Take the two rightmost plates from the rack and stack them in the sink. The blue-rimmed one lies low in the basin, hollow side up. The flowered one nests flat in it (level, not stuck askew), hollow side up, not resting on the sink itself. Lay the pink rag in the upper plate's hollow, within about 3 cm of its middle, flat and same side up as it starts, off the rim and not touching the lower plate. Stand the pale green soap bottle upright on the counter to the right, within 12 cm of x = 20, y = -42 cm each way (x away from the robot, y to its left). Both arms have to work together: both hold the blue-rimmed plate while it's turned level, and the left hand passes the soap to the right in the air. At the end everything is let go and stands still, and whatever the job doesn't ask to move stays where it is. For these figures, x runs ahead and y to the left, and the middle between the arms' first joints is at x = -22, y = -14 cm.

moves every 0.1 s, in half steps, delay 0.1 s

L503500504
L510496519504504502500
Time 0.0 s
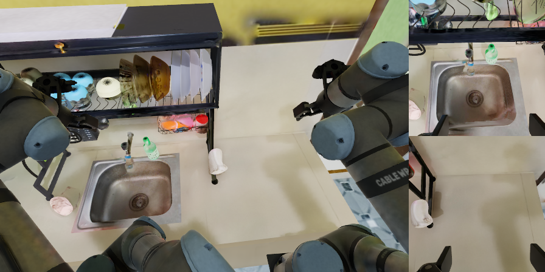C547 R583623383498589545600499507088 L400622370497588548600500507087

L523492541508508503500
L540488565513514506500
L565484591519520506500
L595480613527526507500
L627474629533532506500
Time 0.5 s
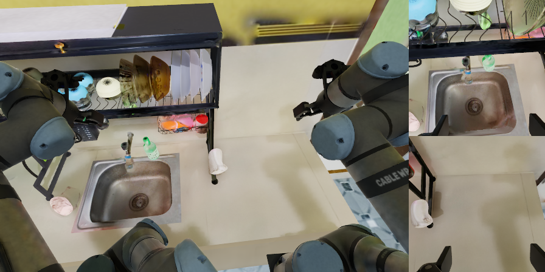C547 R583623383498589545600499507088 L404620377498585552600502502087

L662470635538536505500
L699464634540540501500
L730462624543544495500
L689470588533534494500
L707468572533536490500
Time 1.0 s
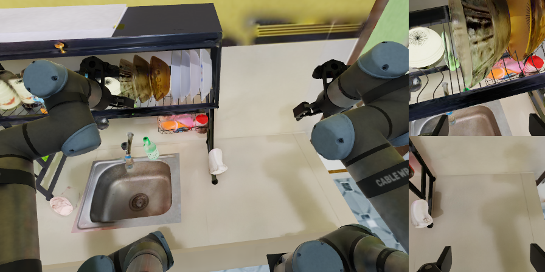C547 R583623383498589545600499507088 L428616397507574567599505484087

L721468552534536488500
L745466537534540484500
L758464516534542482500
L750466497533540480500
L728470482529536479500
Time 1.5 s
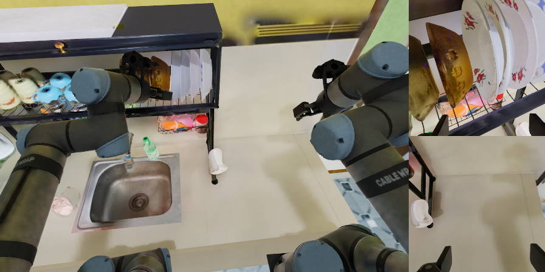C547 R583623383498589545600499507088 L462611405526560576594504466087

L691476473523530481500
L642482473516524486500
L593488479509516491500
L554494487505510495500
L527498493502506496500
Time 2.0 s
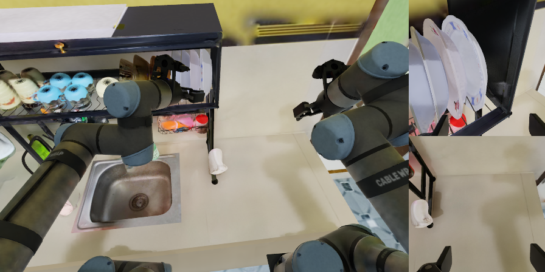C547 R583623383498589545600499507088 L488607403541548577588501452087

L514500498
L506500499
L504502499
hold
hold
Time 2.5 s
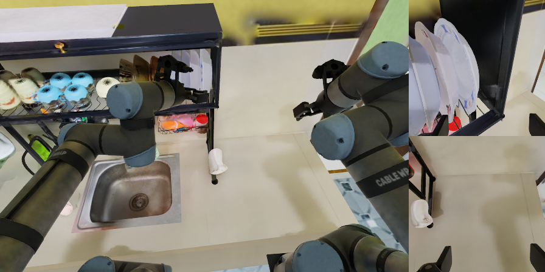C547 R583623383498589545600499507088 L491607402544547577587500451087

hold
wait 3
L500498504502496498460
L501496508502494496460
L504494519507490491460
L507492527510486487490
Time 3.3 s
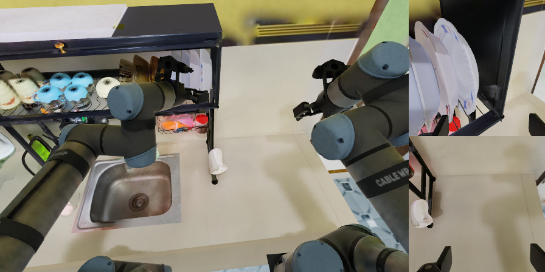C547 R583623383498589545600499507088 L491607402543546577587499451079

L510490535512484483460
L511490540515480480464
L513488542515478478472
L515488544517478476472
L515486544517478476487
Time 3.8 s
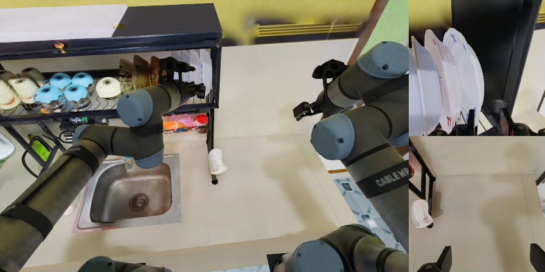C547 R583623383498589545600499507088 L492605407540539583591495458033

L515486544517478476500
L515486544517478476500
L512486546517476476500
L512486546517478478500
L512486546515480478500
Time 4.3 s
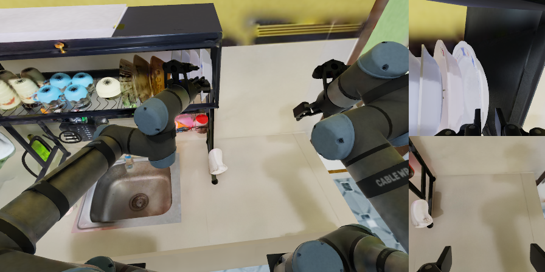C547 R583623383498589545600499507088 L495604413534526590594487468019

L512492546512484483500
L512494546510488487500
L510500546507492493500
L510502548505496495500
L510504548
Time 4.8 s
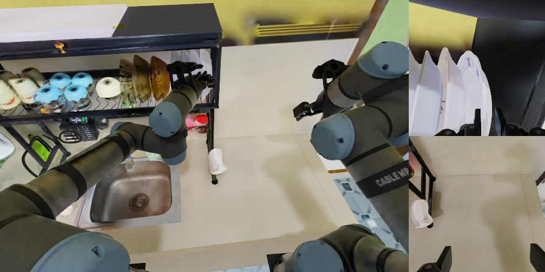C547 R583623383498589545600499507088 L497603421528517594595480475019

L510504548
L507502537
L506502535
L506502533
L503502527
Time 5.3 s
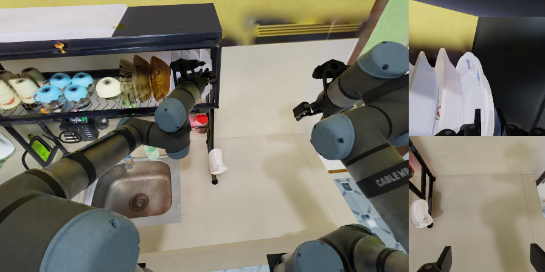C547 R583623383498589545600499507088 L498604427528516595595479476019

L503502527500500500495
L503502527500500500495
L503502525500500500495
L503500521
L502500514
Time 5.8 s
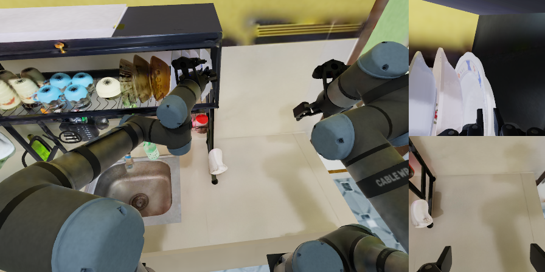C547 R583623383498589545600499507088 L499605431528516595595479476015

L501498510
L499498506500498500486
L499498506500498500486
L498496504500498500486
L496496501
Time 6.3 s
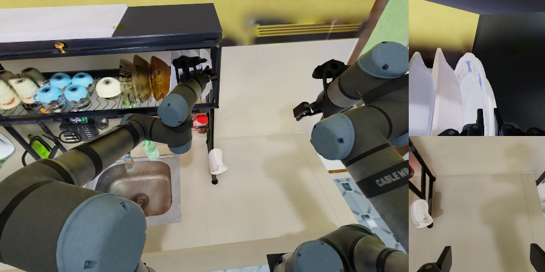C547 R583623383498589545600499507088 L499605432528516595595479476010

L498490500500500500494
L496486498500500500494
L497478492500500500494
L498468488
L498462484
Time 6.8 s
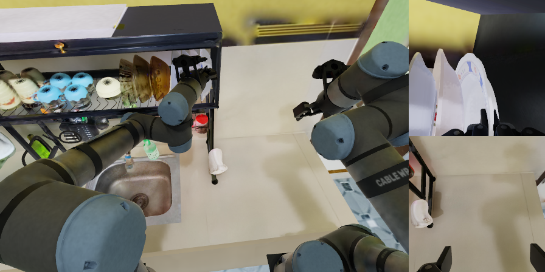C547 R583623383498589545600499507088 L499604432527517595595479477007

L498458482
L498462482
L498468484
L500476488
L499482492
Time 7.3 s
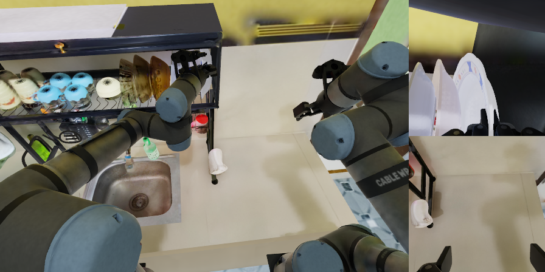C547 R583623383498589545600499507088 L499599430527517595595479476007

L499488494
L499490496
L499492496
L499492496
L499494496
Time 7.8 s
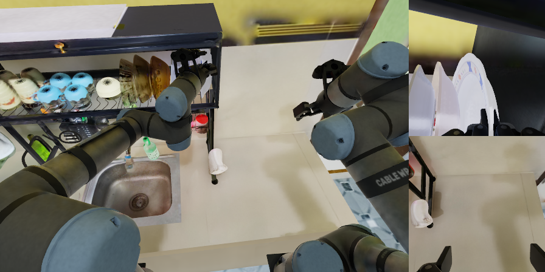C547 R583623383498589545600499507088 L499598430527517595595479476007

L498494498
hold
hold
hold
hold
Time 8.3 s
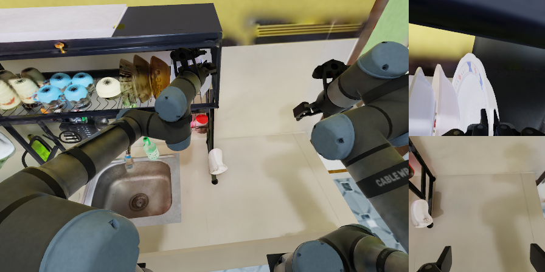C547 R583623383498589545600499507088 L499597429527516595595479476007

hold
L500500498
L501498494
L502492486
L501486478
L502484470
L502480464
L505478460
L505478458
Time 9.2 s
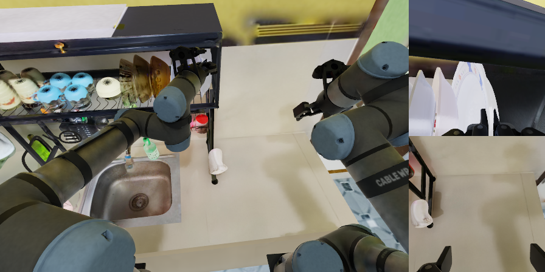C547 R583623383498589545600499507088 L499595426527516595595479476007

L505480456
L503482456
L504488454
L504494454
L504498452502500500494
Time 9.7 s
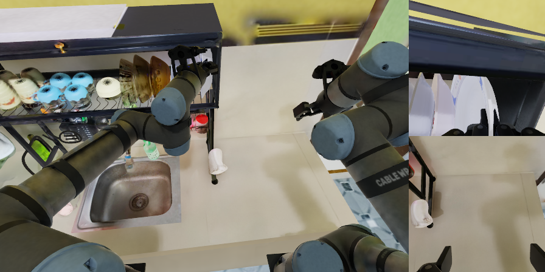C547 R583623383498589545600499507088 L499591420527516595595479476007

L504502452
L504504450
L504502450
L504504450
L504504450
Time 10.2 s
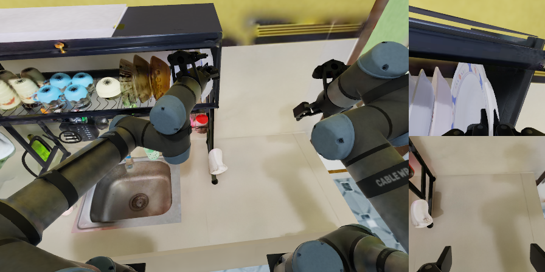C547 R583623383498589545600499507088 L500591413527515595595479476006

L504504450
L504504450502502500494
L504504450
L504504450
L504502450
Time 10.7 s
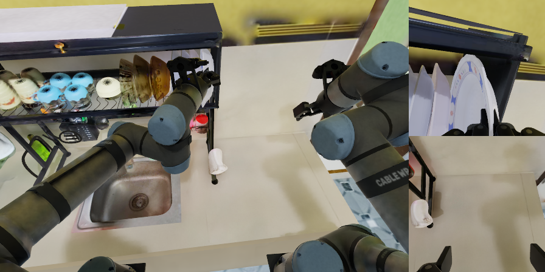C547 R583623383498589545600499507088 L500591405527515595595480476006

L504504450
L504504450
L504504450502500500494
L504504450
L504504450
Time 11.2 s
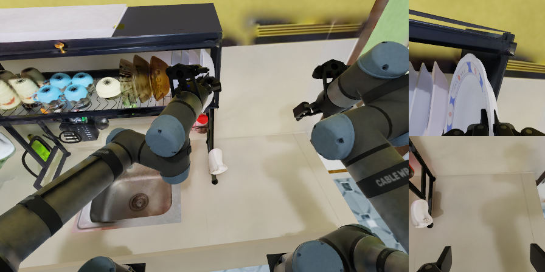C547 R583623383498589545600499507088 L500591399528514595595480475006

L504504450
L504504450
L506504450
L506504450
R492498499494502501500 L506504450502500500494
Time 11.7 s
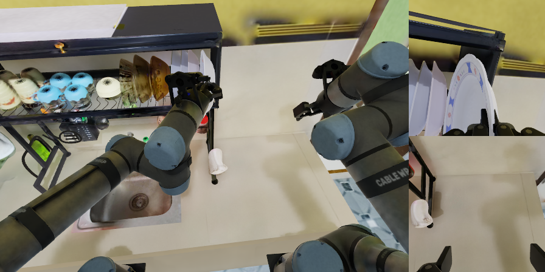C547 R583623383498589545600499507088 L501591391528513595595480475006

R488494499488504500500 L504504450
R476490497480508501500 L504504450
R468486498474510501500 L504504450
R462484497468512500500 L504504450
R458482497466512502500 L504504450
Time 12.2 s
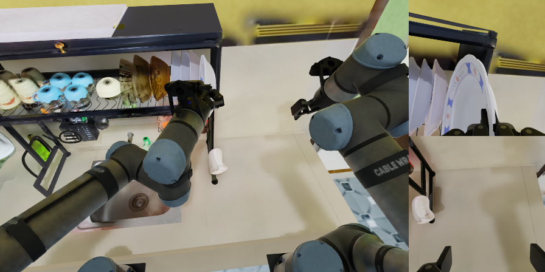C547 R581622382499592539600500504088 L501591383527512595595481475006

R456482497464512501500 L506508450500502500495
R456480497462514501500 L508510453500504500495
R456480495462514501500 L514516455496510501495
R454480494462514501500 L517522460494516501495
R454480494462514501500 L523526463492520501495
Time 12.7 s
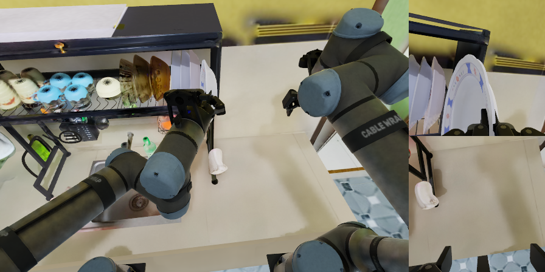C547 R575620382500598521600500497088 L502592376529512595595481474006

R454480494462514501500 L525530465490524503495
R454480496462514501500 L526532467490524503495
R454478496462514501500 L526534467488526502495
R454478496462514501500 L526534467488526502495
R454478496462514501500 L527534465488526502495
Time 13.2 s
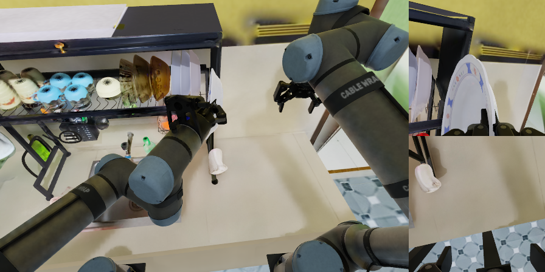C547 R568617381500600501600500490088 L506596371540517590591480464006

R454478496462514501500 L527534465488526502495
R454480496462514501500 L527534465488526502495
R454480496462514501500 L526534467488526502495
R454480494462514501500 L526534467488526502495
R456478495463514503500 L526534467488526502495
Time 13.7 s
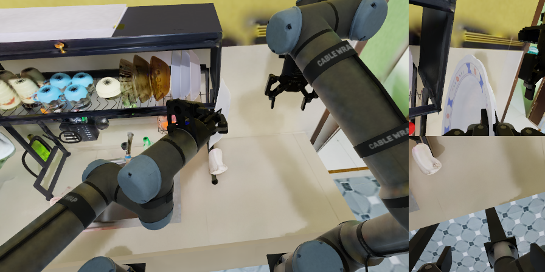C547 R561614381499598481599498483088 L509600366551523583586479453006

R456478497463514503500 L526534467488526502495
R456478497461514503500 L527534465488526502495
R454478496462514501500 L527534465488526502495
R454478496462514501500 L527534465488526502495
R454478496462514501500 L526534467488526502495
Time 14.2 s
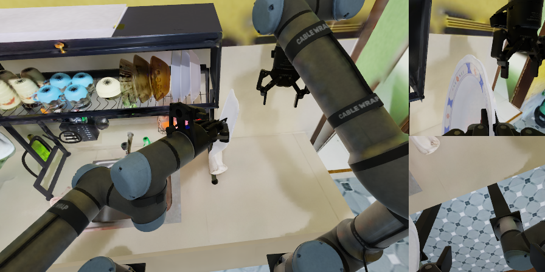C547 R554610380496592462597495477088 L513605361561528574579477443006

R466482498472510500500 L521528474492520503495
R468484498472510500500 L519526474492520501495
R468484498474510501500 L519524476492518501495
R472486499476508501500 L517522478492516501495
R472486499476508501500 L517522478492516501495
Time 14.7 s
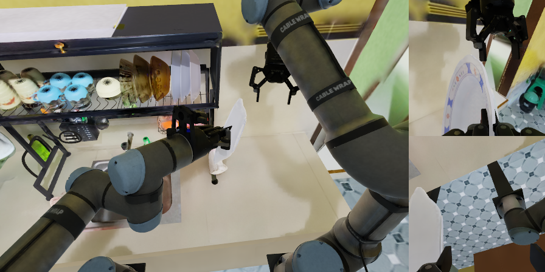C547 R549608380493585448596492472088 L516608357569532565573475436006

R472486499478508501500 L515522480492516501495
R474488499478508501500 L515522480492516501495
R478490499482508502500 L512520483494514501495
R480490500482506500500 L512518483494512501495
R480490498484506500500 L512516485494512501495
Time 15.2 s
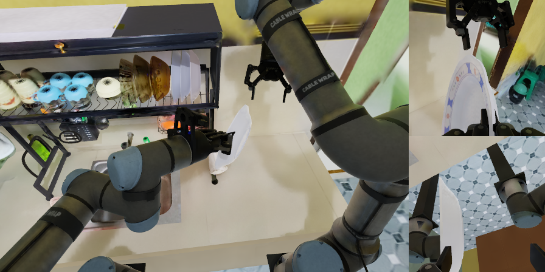C547 R545606379490579439595489470088 L518611354573535559568473431006

R482490498484506500500 L512516485494510501495
R482492498486506500500 L510516487494510501495
R484492500486506500500 L510514487496510501495
R486494500488504500500 L507512489496508501495
R488494500490504501500 L507512491496508501495
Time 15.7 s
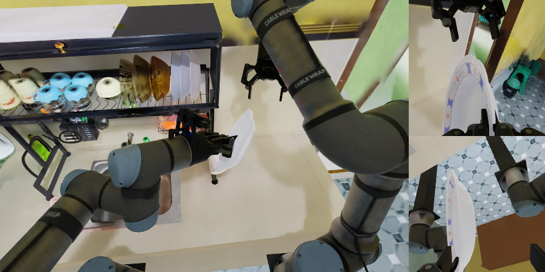C547 R542604379488573433594486468088 L520613352576536554564472428006

R488494500490504501500 L507512491496506500495
R488494499492504501500 L507510491496506500495
R490494499492502501500 L507510491496506500495
R490496499492502501500 L507510493496506500495
R492496499492502501500 L505510493496506501495
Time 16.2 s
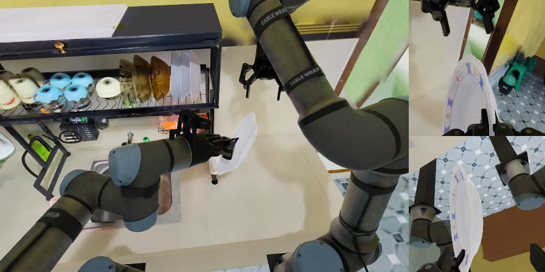C547 R540604379486570430593485467088 L521614351578537551562471427006

R492496501494502499500 L505510493496506501495
R492496501494502499500 L505510493
R492496501494502499500 L505508493
R492496499494502499500 L505506495
R492496499494502501500 L505504495498504500495
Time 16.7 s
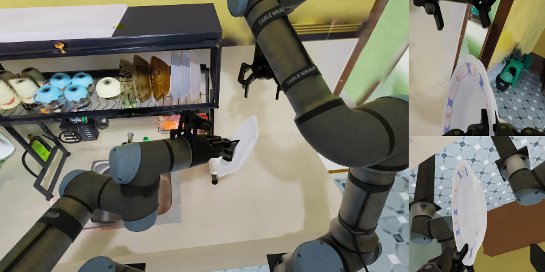C547 R539603379486568428593484466088 L521615350579538549560471426006

R492496499494502501500 L507506493
R492496499494502501500 L507506493498506500495
R492496501494502501500 L507508493498506500495
R494498501494502499500 L505508495
R496498501 L502508496
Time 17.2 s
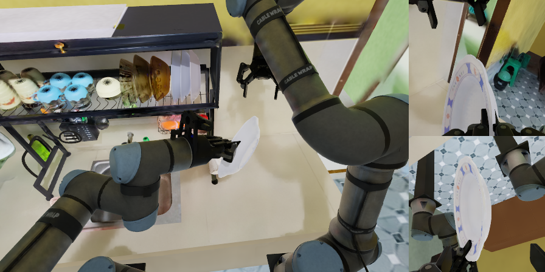C547 R538602379485565426593483466088 L522615349580538547559471424006

L502508498
L502506498
L502504500
L502504500
L502504500
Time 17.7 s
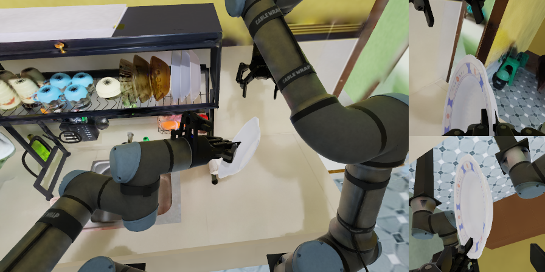C547 R538602379484564425592482466088 L522615349580539546558470424006

L500504500
hold
hold
hold
hold
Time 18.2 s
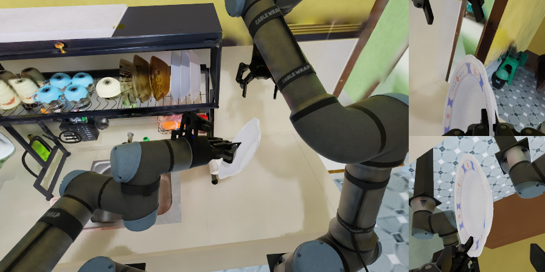C547 R538602379484564425592482466088 L522616349580539545558470424006

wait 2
R500504498502500500460
R500508496504500500460
R503516494510498497460
R503524490515498496490
R503532488519496494460
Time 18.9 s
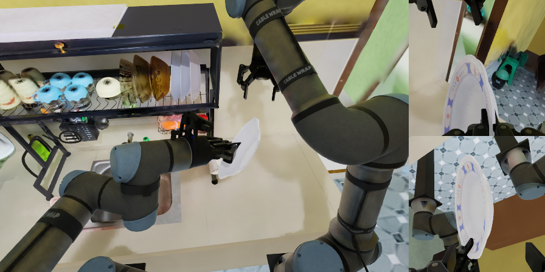C547 R538603379484565426592483465073 L522616349580539545558470424006

R504536486523496493464
R506540487523496493478
R506542487525496493482
R506542485525496493486
R504542484523496493495
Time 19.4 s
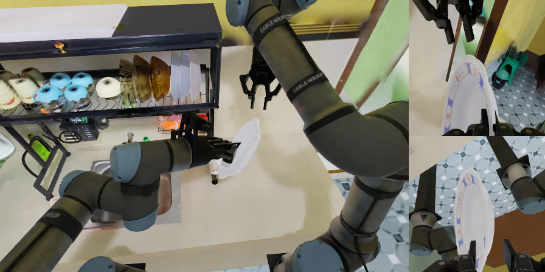C547 R538609377488574433592484465032 L522616349580539545558470424006

R503532488519496494500
R502530486513496496500
R502528486510498497500
R500526486508498497500
R500524486
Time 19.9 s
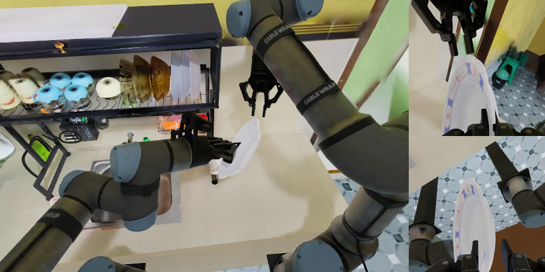C547 R539614375491580440592484465030 L522616349580539546558470424006

R500522486
R500520486
R500518486
R499514490
R499512490
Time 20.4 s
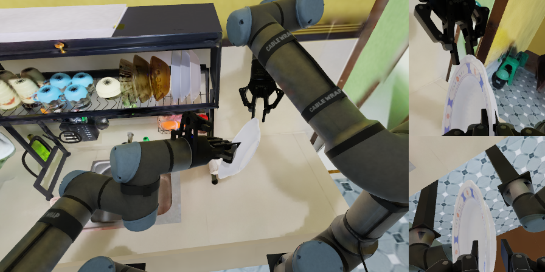C547 R539617373492581442592484465030 L522616349580539546558470424006

R499512492
R499512490
R497512492
R497510492
R497510492
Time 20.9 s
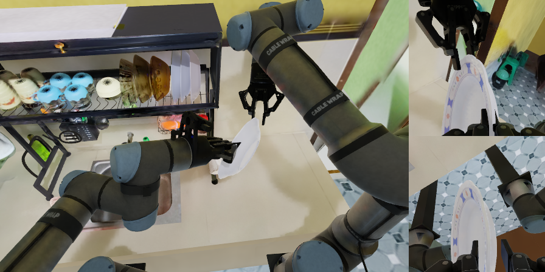C547 R539619372492581442592484465030 L522616349580539546558470424006

R499508492
R499506494
R499506494
R499506494
R499506494
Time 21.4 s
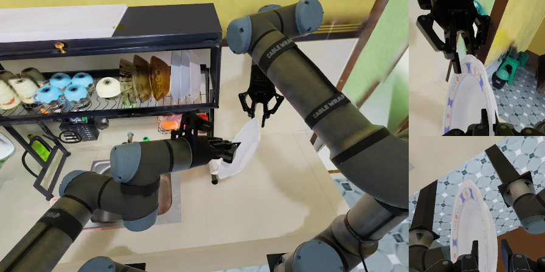C547 R539620371492581442592484465030 L522616349580539546558470424006

R499506494
R499506494
R499506494
R499506494
R499506496
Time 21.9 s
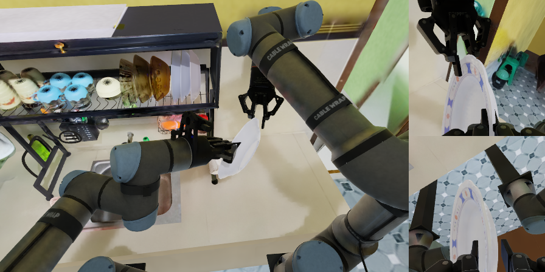C547 R539621370492581442592484465030 L522616349580539546558470424006

R499506496
R499506496
R499504496500500500470
R499502496500500500470
R498502498500500500470
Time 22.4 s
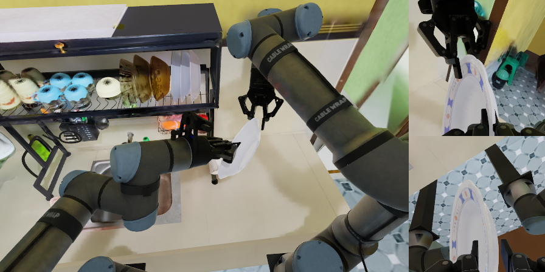C547 R538622370492581442592484465030 L522616349580539546558470424006

hold
R500500498500500500478
R500500498500500500492
R502500498500500500495
R502500498498500500495
